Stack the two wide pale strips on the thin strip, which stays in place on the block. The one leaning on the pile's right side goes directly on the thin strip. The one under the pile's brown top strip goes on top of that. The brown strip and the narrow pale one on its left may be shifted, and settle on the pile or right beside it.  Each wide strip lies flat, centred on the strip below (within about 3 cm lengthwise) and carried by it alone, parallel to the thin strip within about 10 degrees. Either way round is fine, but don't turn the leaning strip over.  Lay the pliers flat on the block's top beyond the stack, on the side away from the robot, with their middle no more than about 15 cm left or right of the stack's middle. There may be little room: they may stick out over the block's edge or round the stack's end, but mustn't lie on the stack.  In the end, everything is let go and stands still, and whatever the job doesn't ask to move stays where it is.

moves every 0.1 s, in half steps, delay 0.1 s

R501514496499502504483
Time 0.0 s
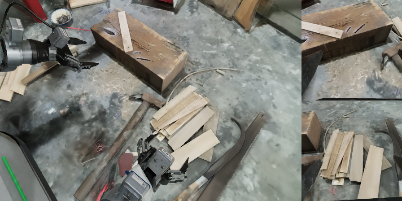C567 R518634277554557562575500434102e430580153 L455633352573556540549498413102e318582282

R502530494498506506483
R507556488497512510487
R507572485496514515500
R509594479494518521500e502520530
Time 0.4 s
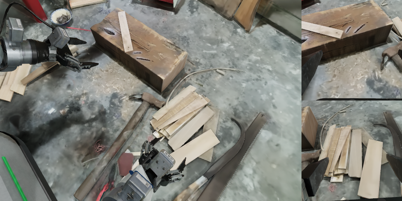C567 R519641276554560558572503430086e428582156 L455633352573556540549498413102e318582282

R511606476493522522500e508522535
R511610476493520522500
R509610476494520523500
R510594477495518519500
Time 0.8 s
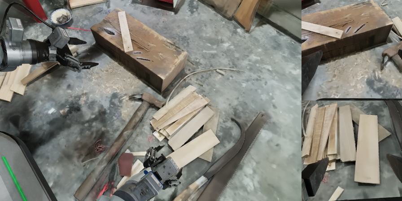C567 R521661271551571548560510421086e429586163 L455633352573556540549498413102e318582282

R510580480495516516500e524514524
R508556486496512512500e533506510
R507538491495506506500
R502518497
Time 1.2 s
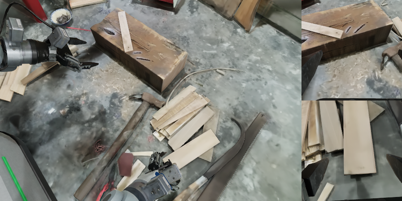C567 R522675268548577541551514415086e432589168 L455633352573556540549498413102e318582282

R501508498
hold
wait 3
R506512505501500498500
R511522509
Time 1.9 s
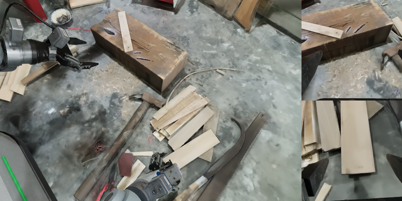C567 R523677268548578541550514415086e433590169 L455633352573556540549498413102e318582282

R516538515504500498500
R523546523e538508520
R520546516501500498500e541506519
R521536512
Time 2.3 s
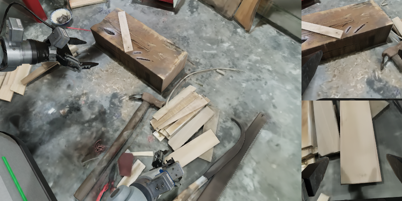C567 R526684272549576542550515415086e437591172 L455633352573556540549498413102e318582282

R514526508
R511516509
R505506507
hold
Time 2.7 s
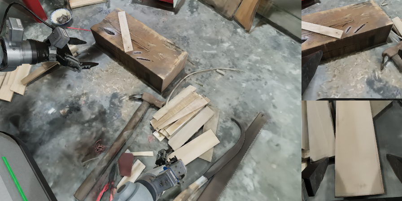C567 R529689273550576542550515415086e441592175 L455633352573556540549498413102e318582282

hold
hold
R499500502501498498460
R500500500501498498460
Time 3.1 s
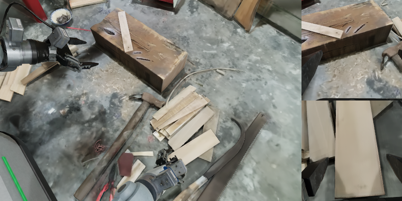C567 R529689273550576543550515415081e441592176 L455633352573556540549498413102e318582282

R500502497500500500460
R501502496500500500460
R500502497500500500460
R500502497500500500460
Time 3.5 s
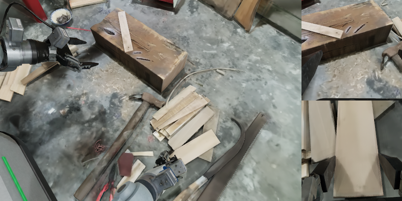C567 R529689274550575543551515415064e441592175 L455633352573556540549498413102e318582282

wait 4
R501484498
R501466498
R495434516500492497490
R488412534501486493490 Le491496518
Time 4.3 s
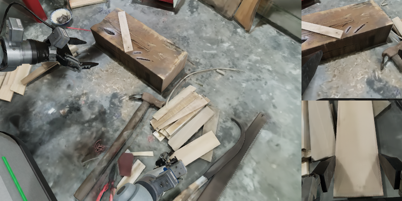C567 R528686273549576543551514415064e441591173 L455633352573556540549498413102e319582282

R477394555499474489490 L505502504494494501500e503504515
R464390566496466486490e541480464 L512504504492490501500
R457396583496460482490e559480473 L522508507482480501500
R450408596496454482490 L526514513473472502500
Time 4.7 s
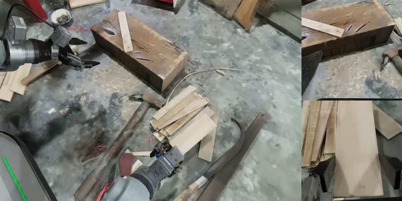C567 R523668281546575548567507426064e446588167 L456634353570559541554494416102e322584283

R440432606495452481490 L534512519470464502500e587544487
R440446608495450481490 L536514523468460502500e592540503
R432466612494448482490e587490538 L542516518468462502500
R438474609493450479490e593490550 L542516518466462501500
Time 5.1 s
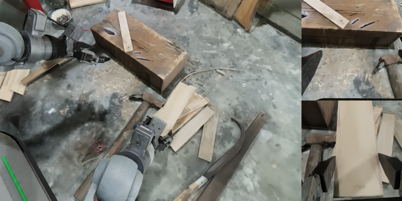C567 R510657300537572559588494452064e458586169 L461638356557570543574479436102e339592280

R435484609493448479490 L541518519468462502500e597526533
R433488608492448481490 L540518521466462504500e611520514
R439486607492450481490 L539518518466462504500
R436482610493450479490 L540516521465460503500
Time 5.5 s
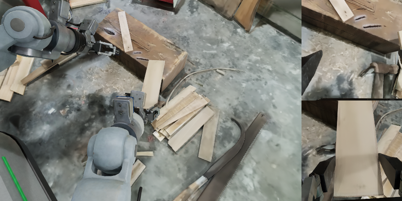C567 R497655320524572565597480487064e474584181 L468642360544581538589468466102e359597284

R440482606495454481490 L538520520465460503500e587500558
R444480601494458482490e561476601 L534518524466460504500e573494575
R458470579496474489490e544480583 L528518519471466505500
R472458565499486494490 L528516517473472505500
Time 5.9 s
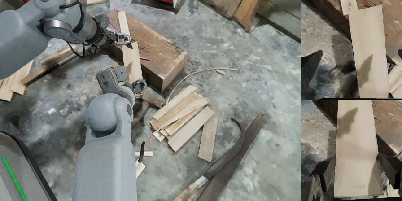C567 R485653339513573567594469517064e485582198 L475646364533590528594466501102e377597291

R478462544 L518514509480480502500e531490548
R482466536 L511508509488486503500e511492547
R488478521e535472527 L501506506495494503500
R497486513e522482514
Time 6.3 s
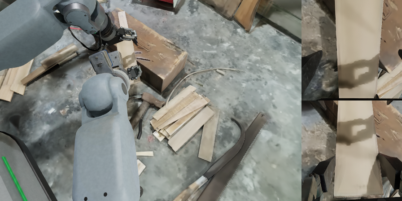C567 R481647346511574567593469520064e489579206 L479648366528594521593468517102e384595299

R502494504 L497502500
R499494504 L496502499
R499492504 L496502499
R499492504 L498502499
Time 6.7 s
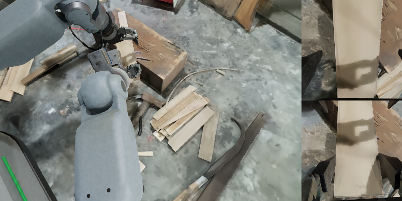C567 R481647347511574567592468521064e492577208 L479648366528594520593468518102e384595300

R499494504
R500496503
hold
hold
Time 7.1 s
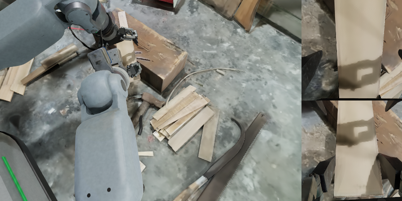C567 R481646347511573567592467521064e492577208 L479648366528594520593468518102e384595300

hold
L500502500500500500460
L500506500500500500460
L500504500500500500460e484498523
L500502500500500500460e484498523
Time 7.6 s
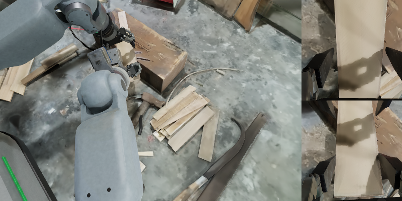C567 R481646347511573567592467521064e492577208 L479648366528594520593468518068e384595300

L498500503502502501460
L499500502502500501460
L499500502502500501460
hold
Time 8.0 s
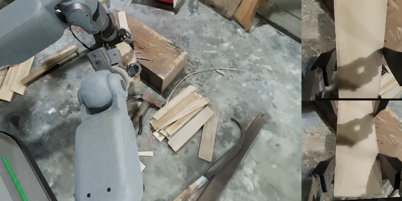C567 R481646347511573567592468521064e492577208 L479649366528594520593468518063e382595303

hold
hold
R500500500500500500522
R500500500500500500522
R500500500500500500520
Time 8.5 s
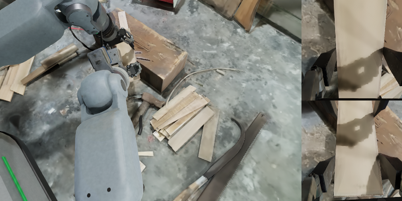C567 R481646347511573567592468521072e492577208 L479649366528594520593469518063e382595303

R500500500500500500507
hold
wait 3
R498486486
R495472473
